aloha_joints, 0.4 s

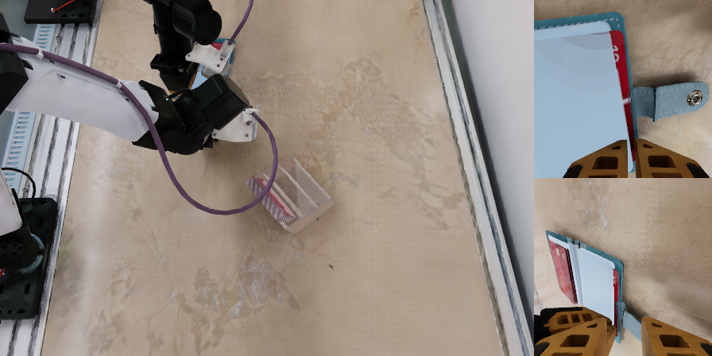R joints 27 104 50 -6 -38 44, 289 -41 39, 7 72 -69, -10 -68 -72, 19. L joints -45 108 65 -34 12 -33, 240 19 18, 0 -28 -96, -25 -93 28, 0. Camera 382 -537 753, 2 44 -90, 100 -3 1
[-0.782, 1.893, 1.128, -0.597, 0.211, -0.576, 0.00, 0.476, 1.816, 0.866, -0.102, -0.660, 0.775, 0.21]

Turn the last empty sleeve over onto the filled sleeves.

[-0.777, 1.886, 1.139, -0.601, 0.212, -0.576, 0.00, 0.476, 1.817, 0.866, -0.089, -0.660, 0.774, 0.21]
